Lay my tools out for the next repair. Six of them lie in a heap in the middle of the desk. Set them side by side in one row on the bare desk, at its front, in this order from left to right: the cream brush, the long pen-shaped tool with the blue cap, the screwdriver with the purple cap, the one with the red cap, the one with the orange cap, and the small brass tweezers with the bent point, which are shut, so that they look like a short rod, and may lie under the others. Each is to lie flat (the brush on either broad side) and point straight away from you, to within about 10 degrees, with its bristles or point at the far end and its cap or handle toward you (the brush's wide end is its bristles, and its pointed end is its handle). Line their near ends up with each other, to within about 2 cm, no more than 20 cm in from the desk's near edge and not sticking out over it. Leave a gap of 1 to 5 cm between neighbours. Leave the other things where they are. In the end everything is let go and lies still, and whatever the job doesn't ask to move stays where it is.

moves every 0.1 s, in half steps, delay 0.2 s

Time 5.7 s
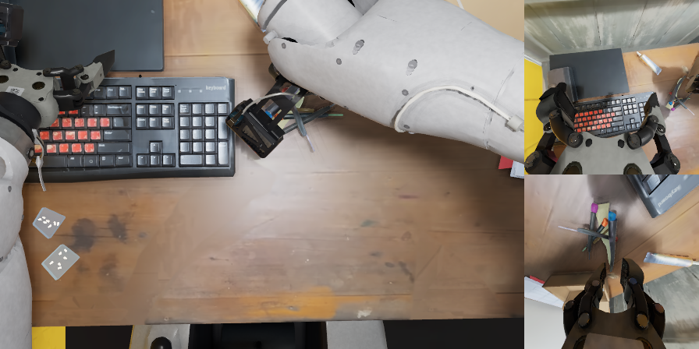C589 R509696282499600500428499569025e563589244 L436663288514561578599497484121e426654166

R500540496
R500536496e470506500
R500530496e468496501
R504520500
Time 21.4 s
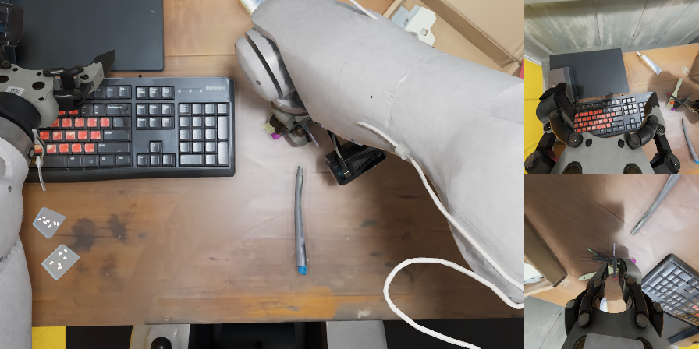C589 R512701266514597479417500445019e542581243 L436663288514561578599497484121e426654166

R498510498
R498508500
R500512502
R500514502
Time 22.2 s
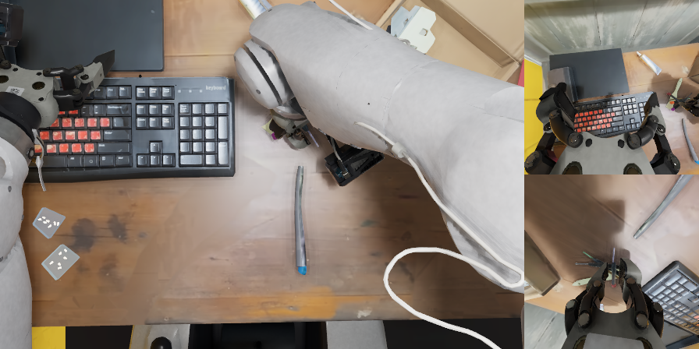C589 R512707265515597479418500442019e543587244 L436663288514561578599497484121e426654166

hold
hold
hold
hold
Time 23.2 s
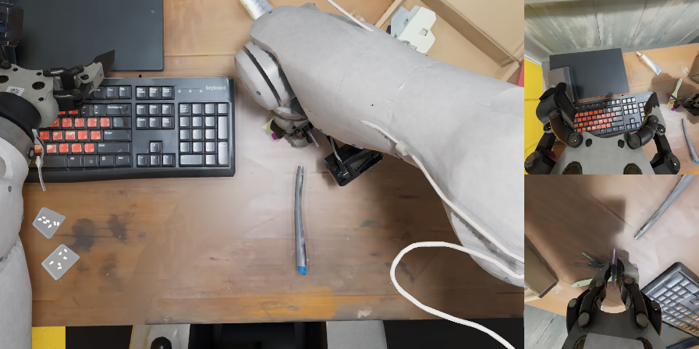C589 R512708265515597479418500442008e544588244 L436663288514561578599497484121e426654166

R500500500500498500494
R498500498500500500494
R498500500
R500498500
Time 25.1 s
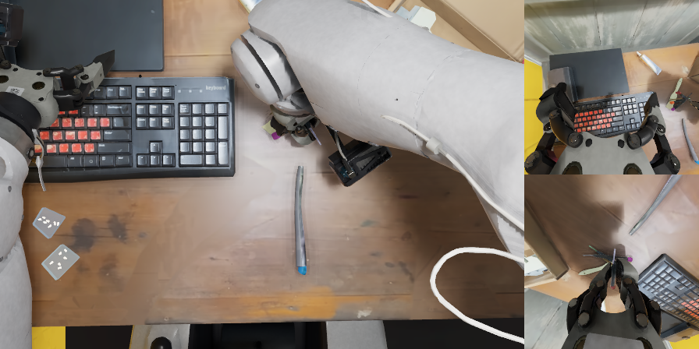C589 R512696265515597479419500442007e548579244 L436663288514561578599497484121e426654166

R505482492504528502494
R505476490506534504494
R507474489506538504494
R507474489504540504494
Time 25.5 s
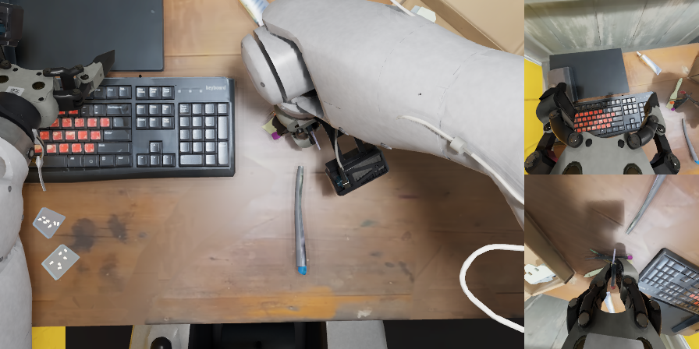C589 R513694264511597479410500456007e552577244 L436663288514561578599497484121e426654166

R507476487504540504494
R507476487506538502494
R507474487506538502494
R507474487506538502494
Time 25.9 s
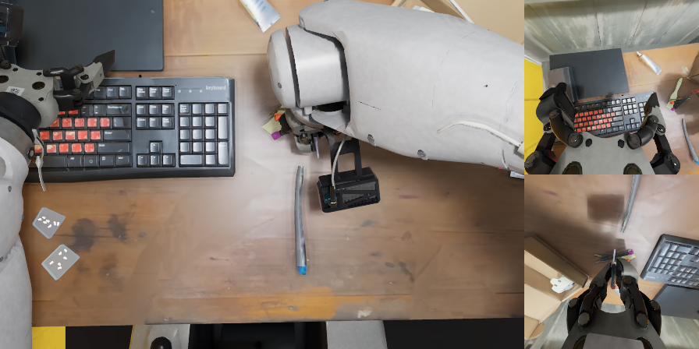C589 R514689261504598482401500483007e562574243 L436663288514561578599497484121e426654166

R507474487506538502494
R505478486504538502494e531478489
R505480486504538502494e521474488
R513486491508538497494
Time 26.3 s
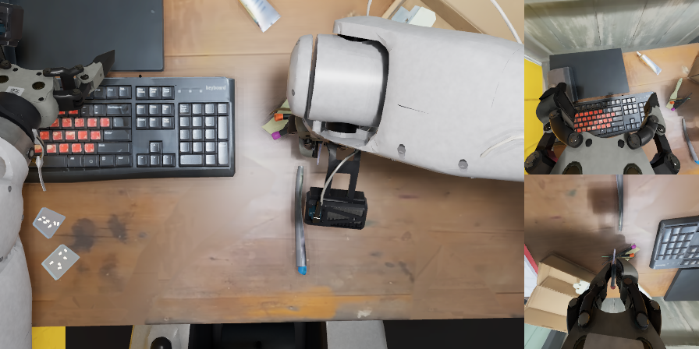C589 R515685259498599486401500511007e572573241 L436663288514561578599497484121e426654166

R511492489506538498494
R507496485504538498494e504478494
R507500485504538498494e487464493
R513500489508536495494
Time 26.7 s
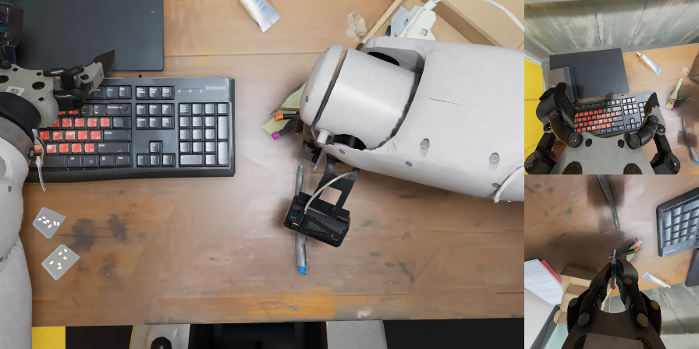C589 R516682257496599490406500535007e576571240 L436663288514561578599497484121e426654166

R513500489506536496494
R511500485504536494494
R511498487504538494494e490482497
R509498487504538496494
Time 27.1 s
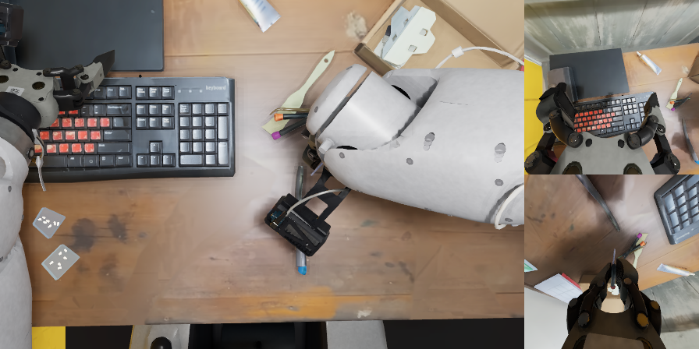C589 R518683254496600495422500563007e575565238 L436663288514561578599497484121e426654166

R511500487506536494494
R511500487504536494494
R509500485502536494494
R509500487502538496494
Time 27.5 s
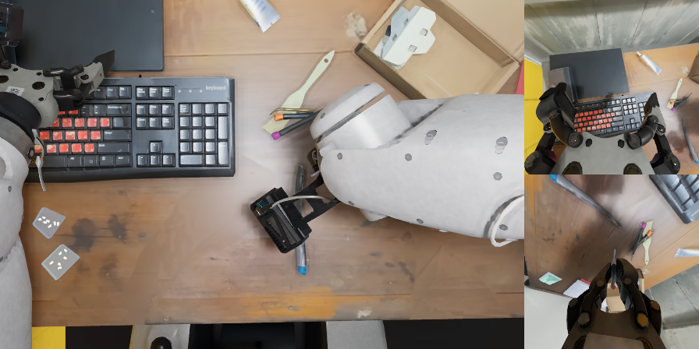C589 R519682252498600499444500583007e574563238 L436663288514561578599497484121e426654166

R507500485502536498494e514510499
R507500485500536498494e520514498
R505500484498538500494
R507500485500538500494
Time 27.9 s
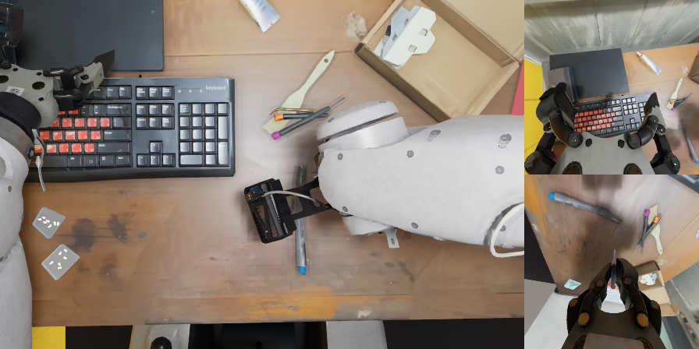C589 R521682250501600501465499594007e574563238 L436663288514561578599497484121e426654166

R507500485500538500494
R507502483500538500494
R507502483500538502494
R507500483498538502494e530520496
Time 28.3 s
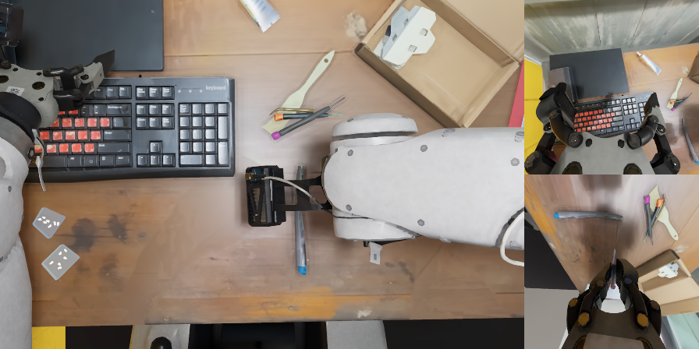C589 R522682247501600501496499600007e578565237 L436663288514561578599497484121e426654166

R507500485498540500494e530524496
R505500486498540500494
R505500484498538502494
R507500483500538502494
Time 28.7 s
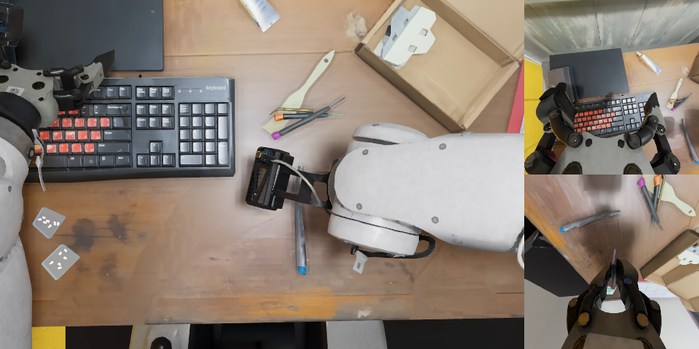C589 R524682244501600500524499597007e582568237 L436663288514561578599497484121e426654166

R507500483500538500494
R505500484498538500494
R505500486498538502494e530530494
R505502486500538502494e533532491
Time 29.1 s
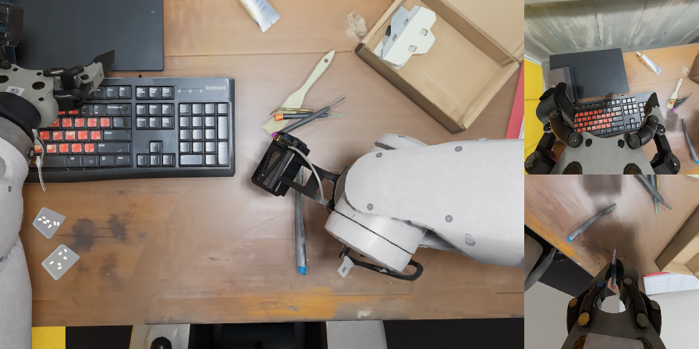C589 R526682241502600500551499586007e586571236 L436663288514561578599497484121e426654166

R505502482498538502494
R505502482498538500494
R507500485498538500494
R505510484498538502494
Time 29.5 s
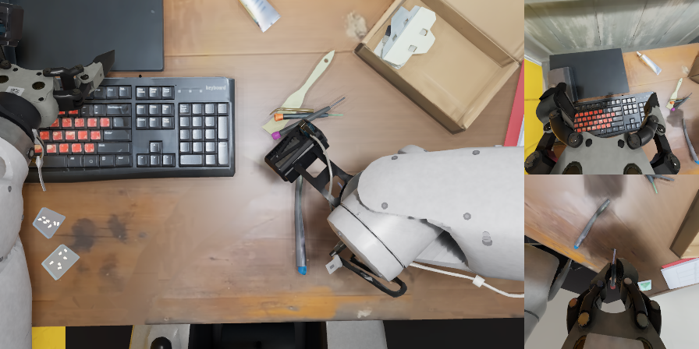C589 R527682239501600500573499569007e591576234 L436663288514561578599497484121e426654166

R505518484500540502494
R507534481498540500494
R505546482498538502494
R507554481498538502494
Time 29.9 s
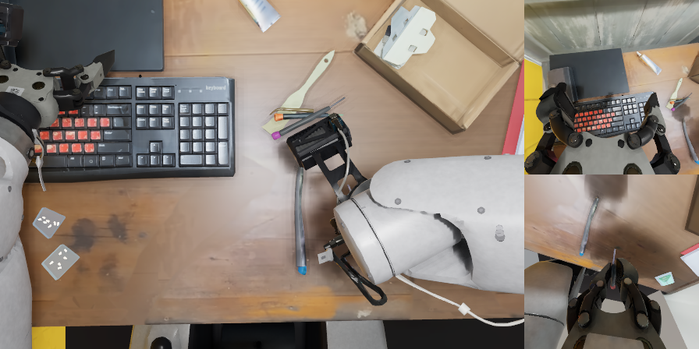C589 R528684237501600500587499549007e596582233 L436663288514561578599497484121e426654166

R511556481498538498494
R513558487500536496494e479514514
R511556489500534498494
R507554487498524500494
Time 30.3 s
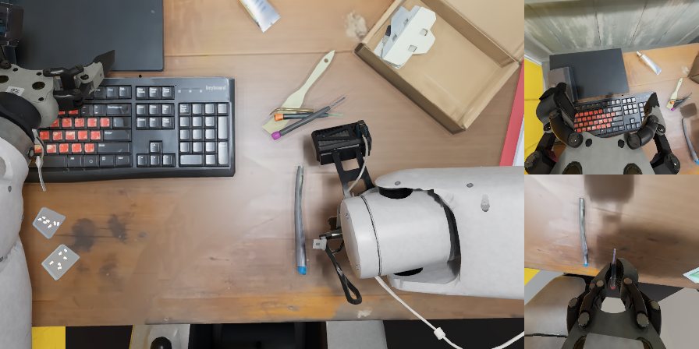C589 R529695234500600500598500519007e595589233 L436663288514561578599497484121e426654166

R505546488498516500494e490526505
R502536494498510500494e481508512
R504530498
R502524502
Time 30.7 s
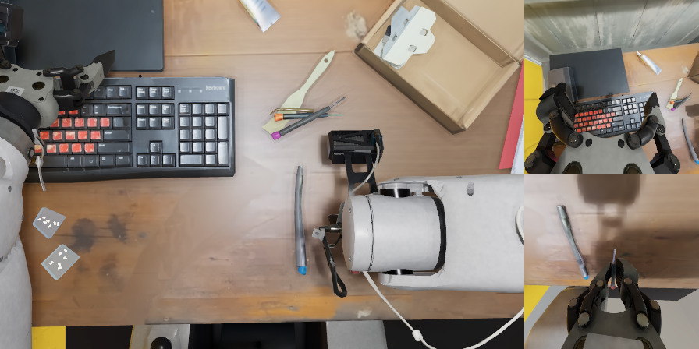C589 R530704232500600499600501503007e594594234 L436663288514561578599497484121e426654166

R502522498e473492516
R500518498e467482519
R504514504
R502508504
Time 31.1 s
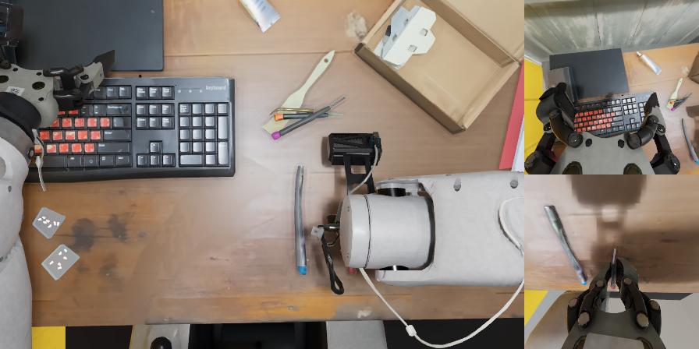C589 R530709231499600498600501501007e590594236 L436663288514561578599497484121e426654166

R502510502e473484514
R500514500e465482517
R504510504
R502504504502500498514
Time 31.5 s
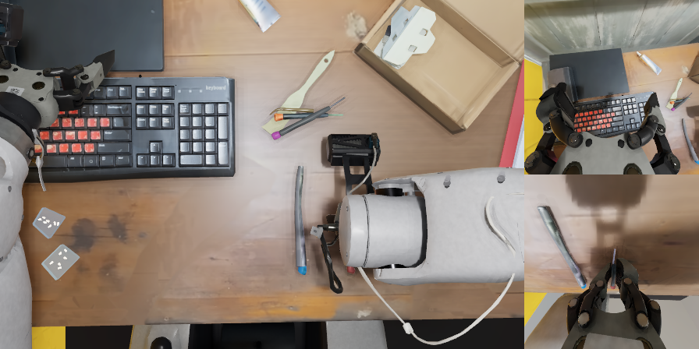C589 R530711231499600498600501501007e587592238 L436663288514561578599497484121e426654166

R500500502500500500510
R500500502500500500507e492494505
hold
hold
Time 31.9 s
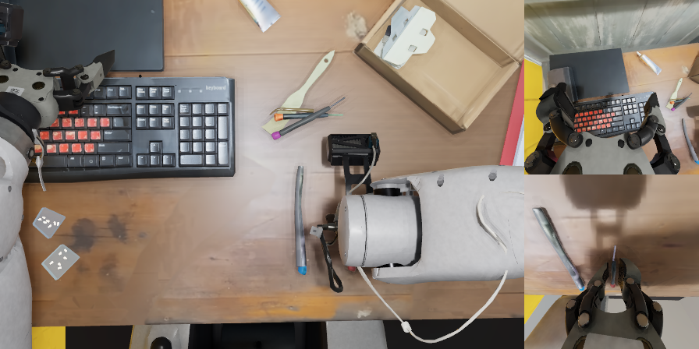C589 R530712231500600499600500502016e584591239 L436663288514561578599497484121e426654166

hold
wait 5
R500492500
R500486500
R498466500
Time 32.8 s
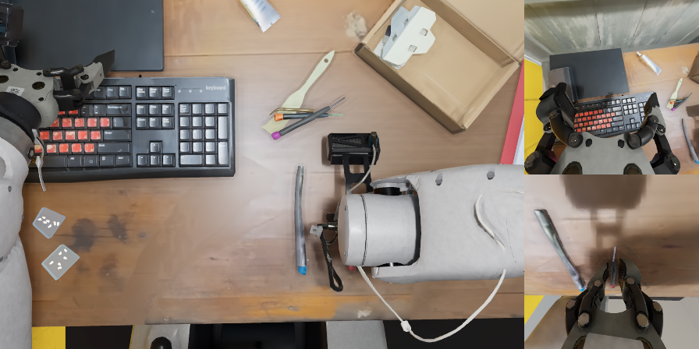C589 R530712232500600499600500502016e583590239 L436663288514561578599497484121e426654166

R496452500500502500500e492446501
R489450513500510502500e488446503
R488458523502516500500
R479474534502526500500
